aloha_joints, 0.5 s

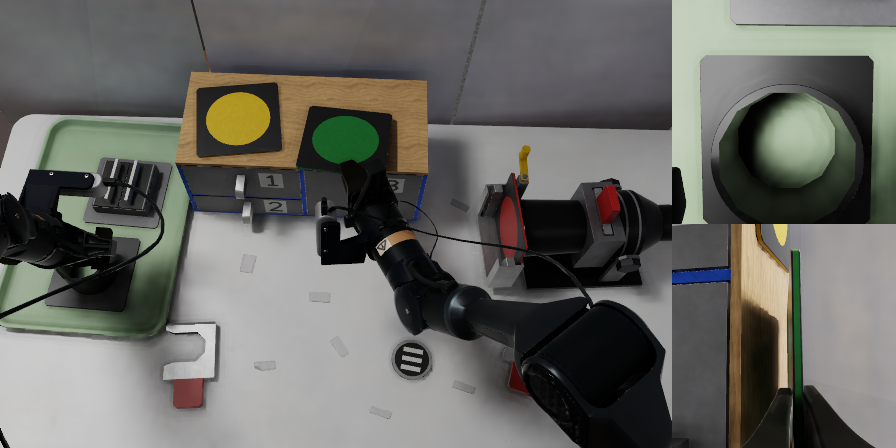R joints 37 116 -56 17 -49 -97, 449 -9 179, 89 43 -16, 18 0 98, 4. L joints 15 101 -56 -10 34 23, 359 371 96, 30 -2 -95, -4 -100 1, 97. Camera -17 -7 956, 44 1 -90, 3 -100 0
[0.254, 1.756, -0.983, -0.166, 0.585, 0.406, 0.97, 0.648, 2.032, -0.985, 0.291, -0.859, -1.691, 0.04]

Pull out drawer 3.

[-0.225, 1.775, -1.086, 0.149, 0.619, -0.306, 0.72, 0.568, 1.778, -0.983, 0.225, -0.453, -1.403, 0.00]
